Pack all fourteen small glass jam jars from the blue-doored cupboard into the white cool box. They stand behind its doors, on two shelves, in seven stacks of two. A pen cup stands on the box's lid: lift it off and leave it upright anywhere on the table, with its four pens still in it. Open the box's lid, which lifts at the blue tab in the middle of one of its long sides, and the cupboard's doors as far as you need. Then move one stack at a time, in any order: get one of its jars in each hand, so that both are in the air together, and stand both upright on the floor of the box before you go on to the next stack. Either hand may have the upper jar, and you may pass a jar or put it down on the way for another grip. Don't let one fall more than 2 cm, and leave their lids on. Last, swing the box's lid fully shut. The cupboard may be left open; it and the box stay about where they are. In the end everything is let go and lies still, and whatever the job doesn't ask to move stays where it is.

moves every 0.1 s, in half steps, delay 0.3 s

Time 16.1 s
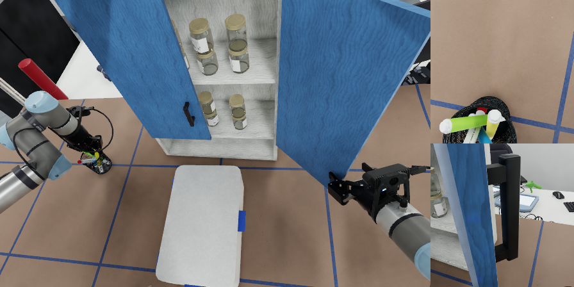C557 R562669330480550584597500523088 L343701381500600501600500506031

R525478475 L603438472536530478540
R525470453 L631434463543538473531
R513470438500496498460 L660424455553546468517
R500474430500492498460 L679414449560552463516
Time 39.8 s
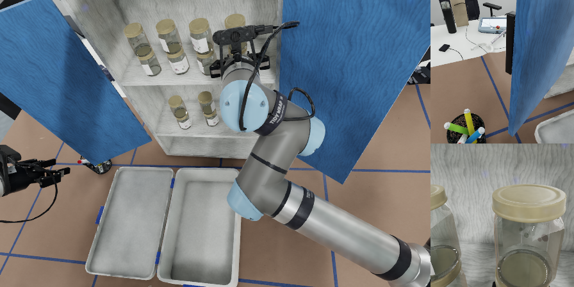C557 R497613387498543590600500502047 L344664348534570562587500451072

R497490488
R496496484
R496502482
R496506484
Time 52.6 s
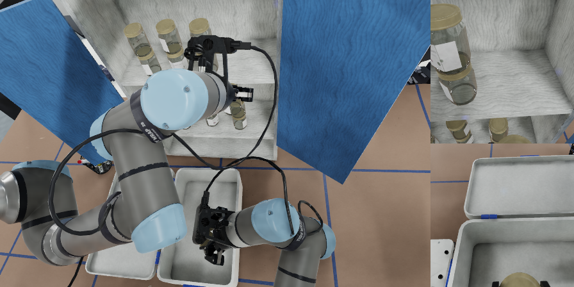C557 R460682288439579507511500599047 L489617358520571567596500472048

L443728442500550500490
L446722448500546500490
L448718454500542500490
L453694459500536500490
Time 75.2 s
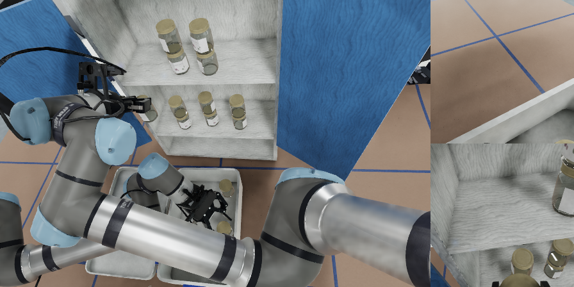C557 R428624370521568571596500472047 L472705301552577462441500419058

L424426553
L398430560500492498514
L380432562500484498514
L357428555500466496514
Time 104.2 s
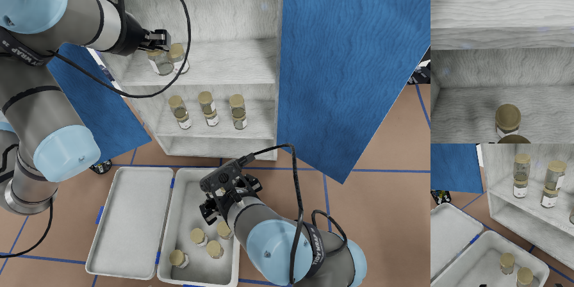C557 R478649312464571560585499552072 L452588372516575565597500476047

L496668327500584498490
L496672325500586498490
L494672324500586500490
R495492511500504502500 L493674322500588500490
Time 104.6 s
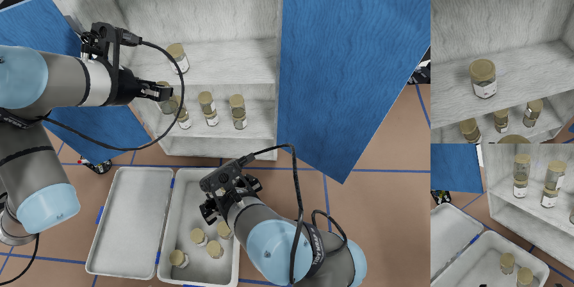C557 R478649312464571560585499552072 L452605354533575558586500450047

R490482521500506502500 L493674322500588500490
R478458553502516502500 L493674322500588498490
R469434582502526500500 L493674322500588498490
R455408616502536500500 L491676322500586498490
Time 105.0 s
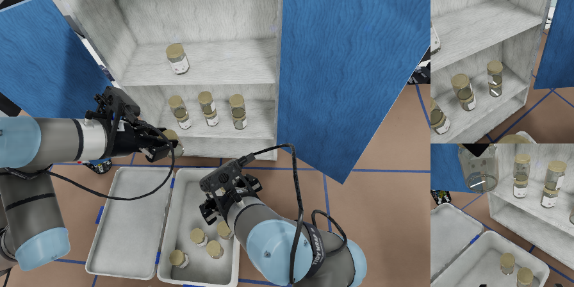C557 R477649312464571560585499552072 L451626334551575542563500422047

R446386643502546500500 L491676322500586498490
R440372660502550500500 L490676322500586498490
R435362671502554502500 L490676324500586498490
R434356675502556502500 L491664336500580500490
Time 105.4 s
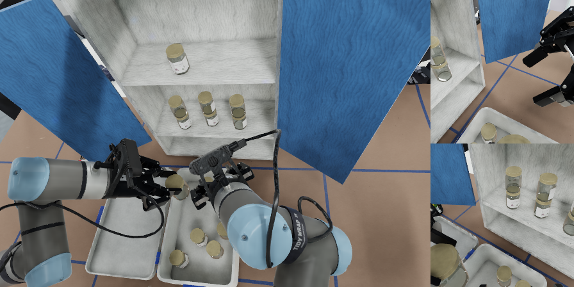C557 R474642321469570564590500544072 L451648313563575521531500405047

R434352677504556502500 L491652348500576500490
R434350677504556502500 L492620378500560500490
R434348677504556500500 L495592404500546500490
R437358666502552500500 L497558438500530498490
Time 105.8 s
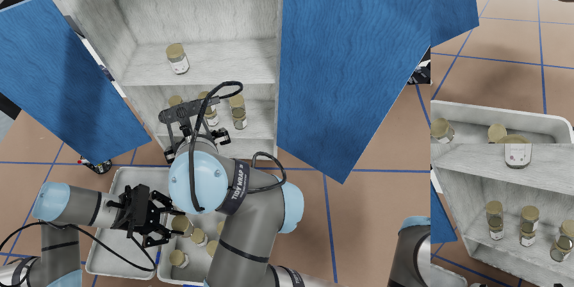C557 R466627340483570570597500524072 L449669293567575498497500400047

R441366656502550500500 L500534462500518498490
R454392624502540500500 L501518478498510498490
R465416597502532500500 L501508488
R479444563502520500500 L501504492
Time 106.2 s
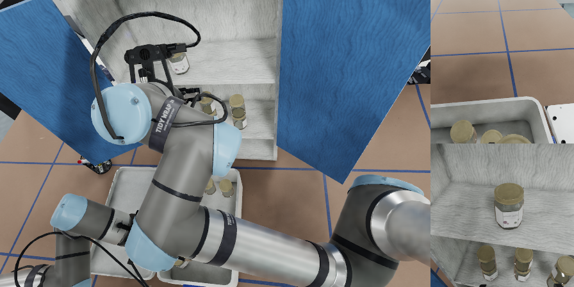C557 R458610361499569573600500501072 L448681281565575484476500403047

R488466538500512500500 L501500494
R494480521500506500500 L502498498
R497490512 L502498500
R499494506
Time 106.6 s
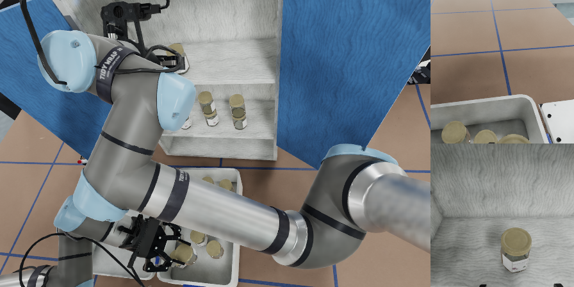C557 R453599374510568572599500487072 L448683279564574481472500404047

R500496504
R500498504
hold
hold
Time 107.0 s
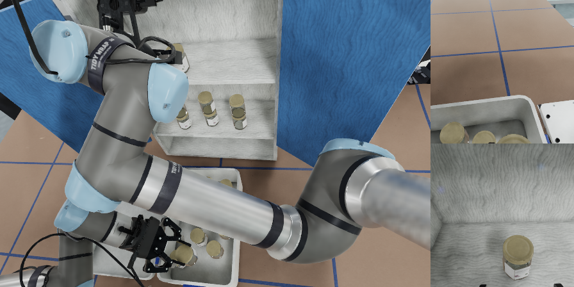C557 R452598375511568572599500485072 L448683278564574481472499404047

hold
hold
hold
R503502506
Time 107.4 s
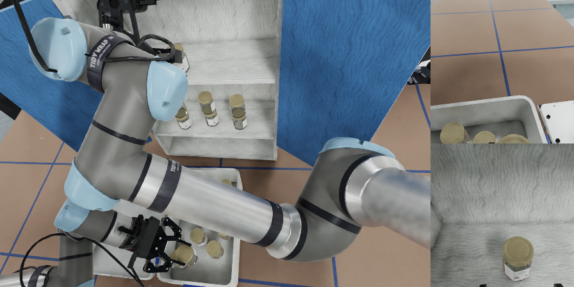C557 R452597376511568572599500485072 L448683278564574481472499404047

R506504513
R512510537
R517518556
R521526574
R522534584
R519538580
R519542574
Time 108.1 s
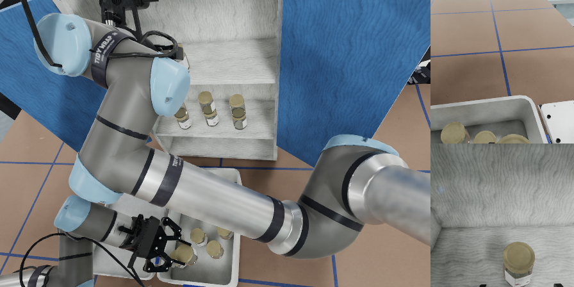C557 R453598379511568572599500485072 L448683279564574481472499404047

R515540561
R511536547
R510528531
R508520519
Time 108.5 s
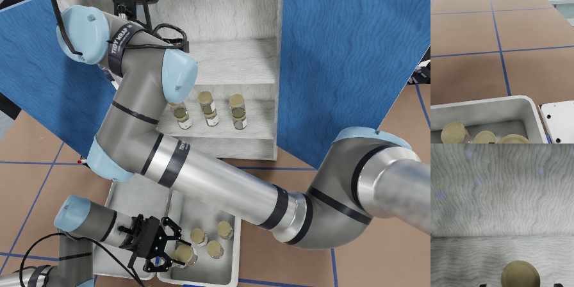C557 R455601389511568572599500485072 L448683279564574481472499404047

R505514511500502500460
R505508506500502500460
R504506504500502500460
R504504502
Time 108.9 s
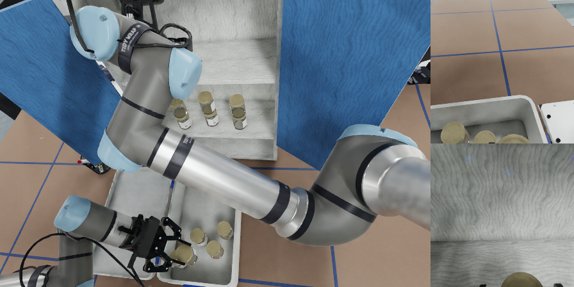C557 R455604393511568572599500485072 L448683279564574481472499404047

R503494494500500500460
R501486488500500498460
R496480464500500498460
R492474445500500500460
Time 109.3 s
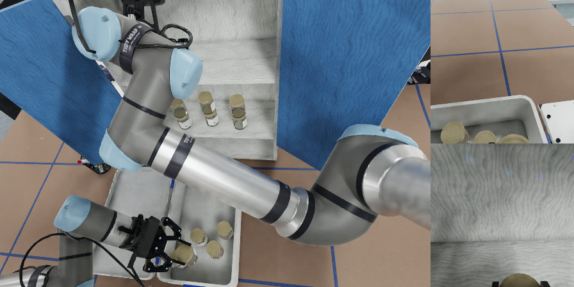C557 R456605394511568572599501485047 L448683279564574481472499404047

R482472412
R475472384500496502490
R469486369500490500490
R466502363500486500490
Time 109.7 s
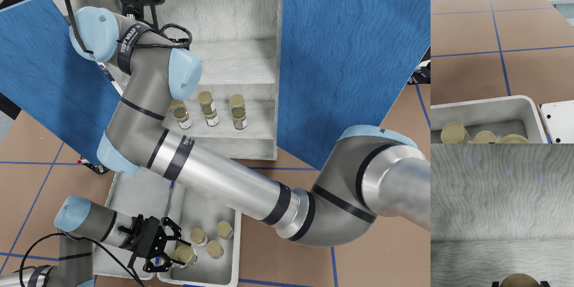C557 R456603391512568572599500484047 L448683279564574481472499404047

R463530367500478500490
R459550372500470500490
R458582380500464500490
R459610388500458500490
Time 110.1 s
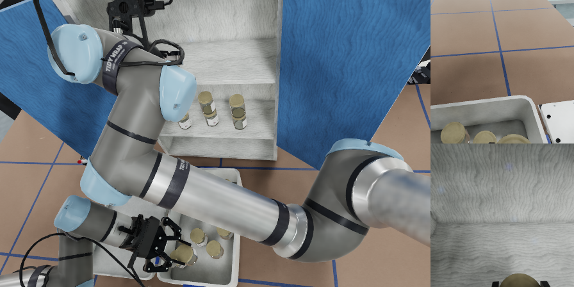C557 R453602377510568573599500487047 L448683279564574481472499404047

R460646394500452500490
R460676400500448500490
R463700406500446500490
R464716412500446502490
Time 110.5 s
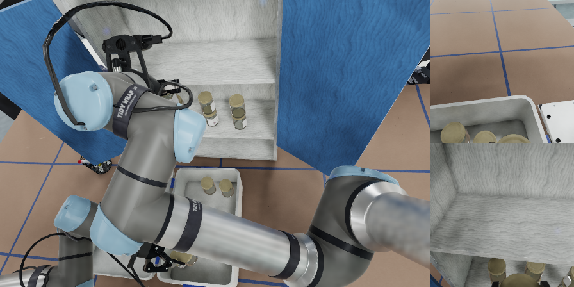C557 R449611363500568573600500500047 L448683279564574481472499404047

R466724415500446502490
R469730419500446502490
R471728425500448500490
R474722429500450500490
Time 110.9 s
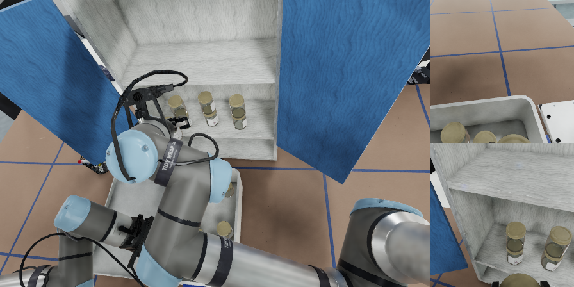C557 R444634352484568572598500522047 L448683279564574481472499404047

R479696436500456500490
R481672444500462500490
R485632455500470500490
R486598465500478500490
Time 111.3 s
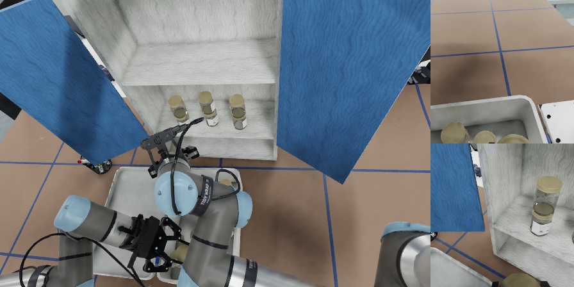C557 R441661344469568567591500542047 L448683279564574481472499404047

R489562477500486500490
R492536485500490500490
R493518489
R495508493
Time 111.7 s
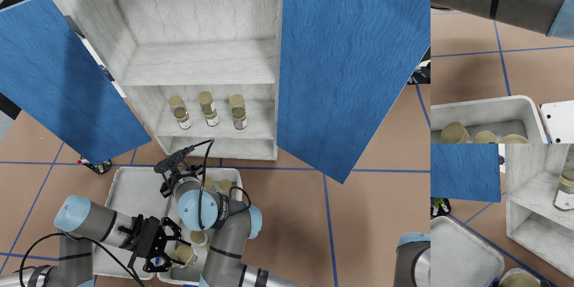C557 R439679339461568562585500553047 L448683279564574481472499404047

R495502493
R495500494
R495500494
R496498496
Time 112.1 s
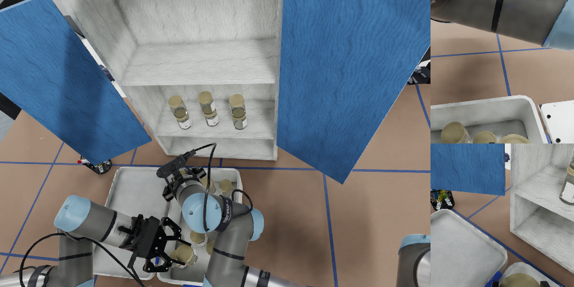C557 R439682338459568561583499556047 L448683279564574481472499404047

R496498496
hold
hold
hold
